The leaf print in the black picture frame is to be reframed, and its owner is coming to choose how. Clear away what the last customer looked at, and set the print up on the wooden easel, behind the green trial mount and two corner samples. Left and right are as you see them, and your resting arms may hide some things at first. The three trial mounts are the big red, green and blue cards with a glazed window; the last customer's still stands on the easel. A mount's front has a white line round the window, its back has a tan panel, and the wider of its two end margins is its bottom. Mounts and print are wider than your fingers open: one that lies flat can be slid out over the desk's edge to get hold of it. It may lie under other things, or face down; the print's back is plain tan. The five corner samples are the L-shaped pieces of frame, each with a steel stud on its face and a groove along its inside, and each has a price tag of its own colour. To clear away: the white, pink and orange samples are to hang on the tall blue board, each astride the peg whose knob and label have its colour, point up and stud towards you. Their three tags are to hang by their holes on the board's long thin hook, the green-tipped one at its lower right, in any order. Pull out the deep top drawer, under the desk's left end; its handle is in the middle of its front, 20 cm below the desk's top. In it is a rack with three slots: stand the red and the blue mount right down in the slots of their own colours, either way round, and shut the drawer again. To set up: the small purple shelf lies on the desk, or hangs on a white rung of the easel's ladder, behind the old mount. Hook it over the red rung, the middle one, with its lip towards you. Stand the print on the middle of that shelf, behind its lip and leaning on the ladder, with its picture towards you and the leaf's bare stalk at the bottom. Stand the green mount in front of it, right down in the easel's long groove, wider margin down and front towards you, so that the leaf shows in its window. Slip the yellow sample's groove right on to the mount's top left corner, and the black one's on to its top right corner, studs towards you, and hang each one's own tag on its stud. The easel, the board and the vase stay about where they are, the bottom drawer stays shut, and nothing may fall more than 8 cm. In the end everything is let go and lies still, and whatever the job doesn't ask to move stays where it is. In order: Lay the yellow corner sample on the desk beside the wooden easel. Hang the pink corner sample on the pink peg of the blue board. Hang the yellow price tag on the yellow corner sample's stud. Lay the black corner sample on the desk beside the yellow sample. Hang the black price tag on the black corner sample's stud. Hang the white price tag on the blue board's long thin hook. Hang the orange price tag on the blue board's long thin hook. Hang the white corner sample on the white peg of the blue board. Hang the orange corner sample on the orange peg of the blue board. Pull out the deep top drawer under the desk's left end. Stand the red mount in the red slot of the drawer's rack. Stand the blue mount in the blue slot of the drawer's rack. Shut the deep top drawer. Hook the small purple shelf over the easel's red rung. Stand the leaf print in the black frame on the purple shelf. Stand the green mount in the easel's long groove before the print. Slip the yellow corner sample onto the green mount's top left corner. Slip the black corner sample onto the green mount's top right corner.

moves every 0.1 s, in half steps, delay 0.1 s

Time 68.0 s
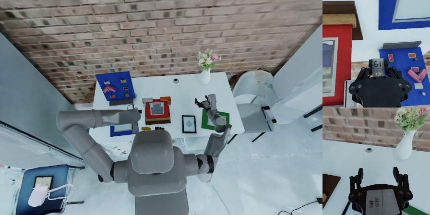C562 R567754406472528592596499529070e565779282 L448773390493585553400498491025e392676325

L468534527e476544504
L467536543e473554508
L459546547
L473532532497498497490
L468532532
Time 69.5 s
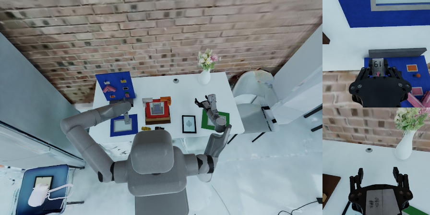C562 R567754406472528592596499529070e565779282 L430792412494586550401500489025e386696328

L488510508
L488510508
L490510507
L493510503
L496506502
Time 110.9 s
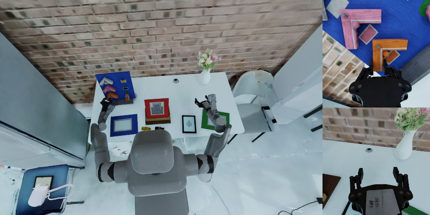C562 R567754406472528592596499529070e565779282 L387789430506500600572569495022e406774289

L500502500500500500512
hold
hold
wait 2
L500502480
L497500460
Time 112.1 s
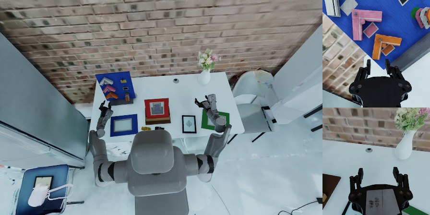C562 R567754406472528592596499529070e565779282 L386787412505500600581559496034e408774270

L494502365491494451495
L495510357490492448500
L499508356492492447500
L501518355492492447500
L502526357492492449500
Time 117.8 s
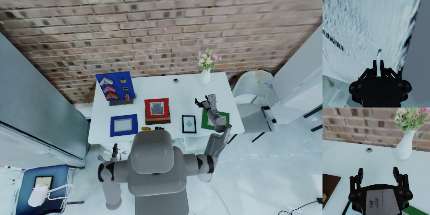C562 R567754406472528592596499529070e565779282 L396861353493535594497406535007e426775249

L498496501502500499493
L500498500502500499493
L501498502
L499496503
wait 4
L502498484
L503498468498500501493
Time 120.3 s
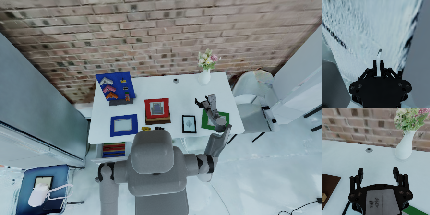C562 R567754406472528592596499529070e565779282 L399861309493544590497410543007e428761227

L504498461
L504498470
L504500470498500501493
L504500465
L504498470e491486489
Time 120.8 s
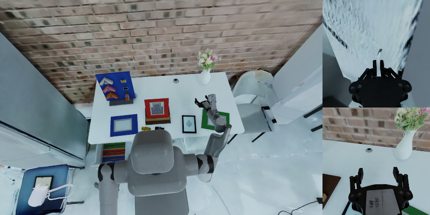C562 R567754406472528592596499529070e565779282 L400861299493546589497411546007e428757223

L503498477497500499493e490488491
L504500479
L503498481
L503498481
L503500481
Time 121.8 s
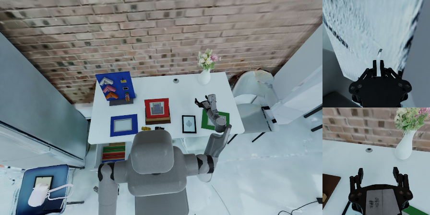C562 R567754406472528592596499529070e565779282 L400861294493547588496412547008e427755222

L503498497
L501498497
L501500497
L503500497
L503498497498502501519
L501498497498502501519
L500500496500502500515
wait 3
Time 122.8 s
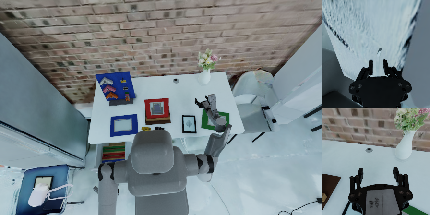C562 R567754406472528592596499529070e565779282 L400861293493546588496411546024e427755221

hold
L502500486
L503498472
L504498459
L502498455
L540466467502514504500
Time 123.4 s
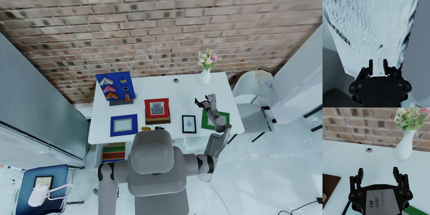C562 R567754406472528592596499529070e565779282 L401860288494546589496411546024e427751219

L578434478505528506500
L600416493509534505500
L606410503511536504500
L607406509513538505500
L606406507513538505500
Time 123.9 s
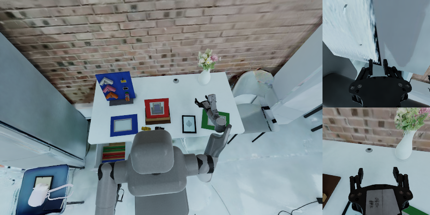C562 R567754406472528592596499529070e565779282 L422842288516539591512408537024e427740212

L602406518512538503500
L597404531514538502500
L588408555517540503500
L582412571519540503500e478486501
L567416591521538502500e477514508
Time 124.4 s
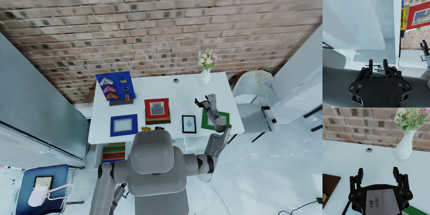C562 R567754406472528592596499529070e565779282 L450817299550527582526405515024e420730210

L548422608520532500500
L539438623520534506500
L537452628520538511500
L551450624523540516500
L565444620524540520500e464600582
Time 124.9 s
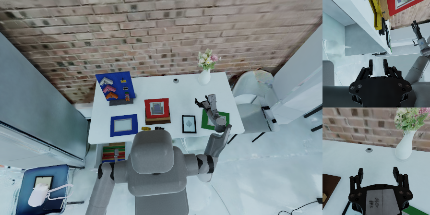C562 R567754406472528592596499529070e565779282 L462803328573520566534406491024e410744221

L569434614525540522500e467600598
L562424615528542523500
L556412606530546524500
L551406604531546526500
L546398598534546527500
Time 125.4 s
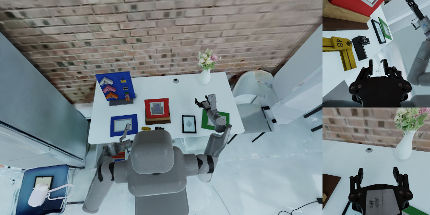C562 R567754406472528592596499529070e565779282 L478785353589526537541419458024e399763253

L541394596535546528500
L534390590535548528500e448468722
L532386586535546528500e449424724
L524394579533542529500
L525396570530538528500
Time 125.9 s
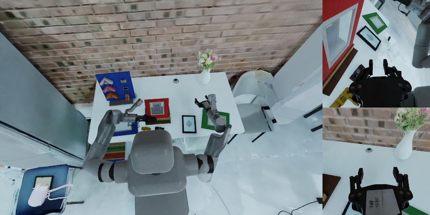C562 R567754406472528592596499529070e565779282 L487759373591541508531445423024e391757302

L522406565527532525500
L525412557525530522500e505360618
L522436565522526521500e515360596
L516456574521524521500
L512484571518520520500
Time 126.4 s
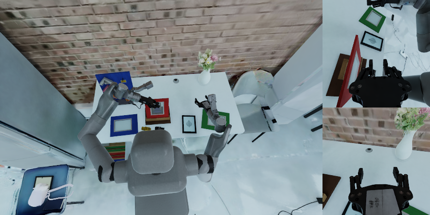C562 R567754406472528592596499529070e565779282 L492741388581558494517467407024e393728331

L512500565514518518500
L508518553512516517500
L509528549512516517500e550440533
L505520526506508508500e528460518
L500508511
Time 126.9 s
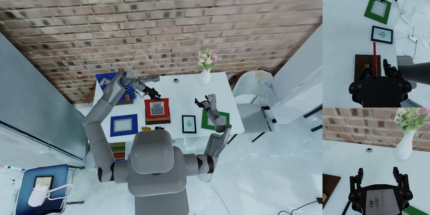C562 R567754406472528592596499529070e565779282 L494744400572569490507478403024e403713341

hold
hold
hold
L512514501
L520524500500502500500
L524526496
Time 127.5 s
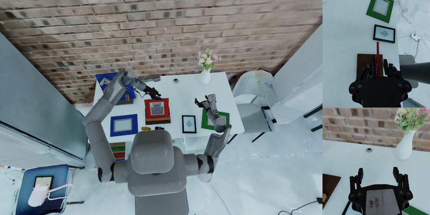C562 R567754406472528592596499529070e565779282 L495746401572569491507479403024e404711342

L518522496e509492505
L514518498e505488502
L509514500
L512510497
L514510496
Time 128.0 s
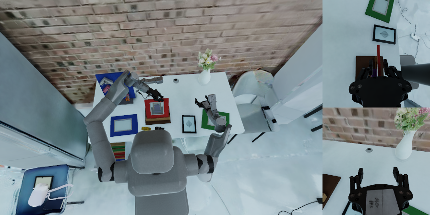C562 R567754406472528592596499529070e565779282 L499750401572569490507479403024e405711343

L513512494
L515512495e506492504
L511508495e505488502
L504506498501502502475
L502500499501500502475
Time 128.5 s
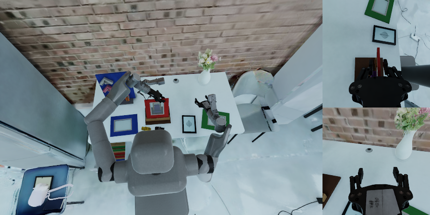C562 R567754406472528592596499529070e565779282 L501752400572569490507478403014e406710343

L504500498500500500485
L503500501500500500494
L501500502500500500494
L501500502500500500494
hold
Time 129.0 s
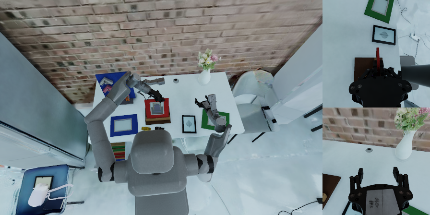C562 R567754406472528592596499529070e565779282 L501752400572569489507478403006e406710343

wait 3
L501486502
L499472503
L500466500
L502468495
L502472490
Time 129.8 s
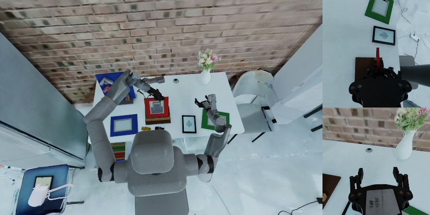C562 R567754406472528592596499529070e565779282 L501748400571569490507478403006e405708342

L501472488
L462476458501502497494e443484471
L425480426e398494443
L395492411503500497495
L395494402504498494494
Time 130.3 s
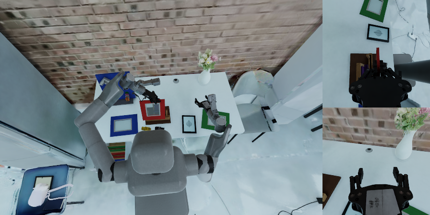C562 R567754406472528592596499529070e565779282 L491743390572568490506479402006e394706335

L395502398504498494494
L399506396504498494494
L402516395503498497494
L404524394504496498495
L409536394504496500494
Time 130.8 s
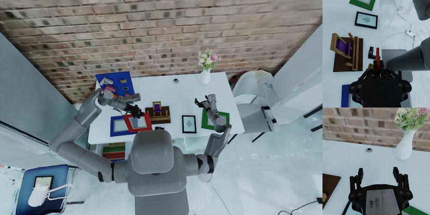C562 R567754406472528592596499529070e565779282 L463745362575566495507484402006e369709302

L411544395505494502494
L411554399506494504494
L408560403506496504494
L398564419508498507494
L390564431509498511495
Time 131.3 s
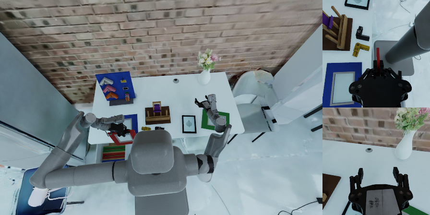C562 R567754406472528592596499529070e565779282 L442757341573568502510492401006e363708268

L389554438510500513495
L391548437507502515494e532452420
L416560454504502514495e520452461
L439578466499502512494
L475588478496502506495
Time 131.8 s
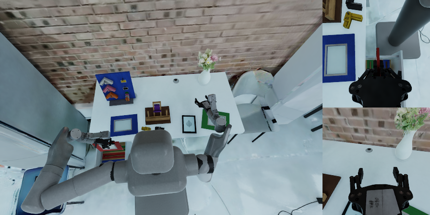C562 R567754406472528592596499529070e565779282 L416774328564577506507502400006e368700249

L493596490496500506494
L507598492
L507598492495500504494e482506552
L506558493e489500534
L507518490
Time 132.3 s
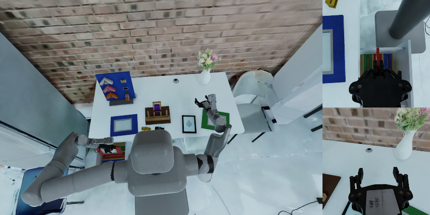C562 R567754406472528592596499529070e565779282 L415796327560580505507501400006e366701256

hold
hold
hold
L503504501
L502508504499502498494
L503512501
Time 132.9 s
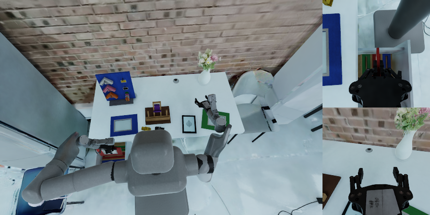C562 R567754406472528592596499529070e565779282 L415797327560580505507500400006e365701258

L501514497
L503512497
L502512499
L504514498
L504514498
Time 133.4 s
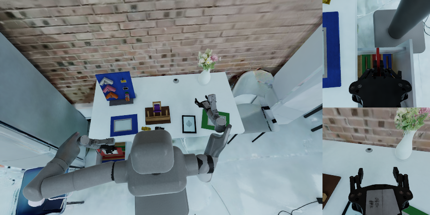C562 R567754406472528592596499529070e565779282 L415800327560580504507500400006e365702260

L508508499
L513504499
L513502499
L514500498
L515500500
